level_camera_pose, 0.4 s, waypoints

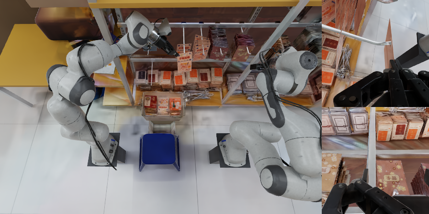R 541 836 590, 0 86 51, -100 -1 2, 87. L 78 850 706, 72 68 -14, 12 -33 -94, 3. Camera 1705, -2 92 39, 100 2 0
R635709398500586551400499502087 L519713427572568486512467406003

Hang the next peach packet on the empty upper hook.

R635709398500586551400499502088 L520716435572568486511469405000
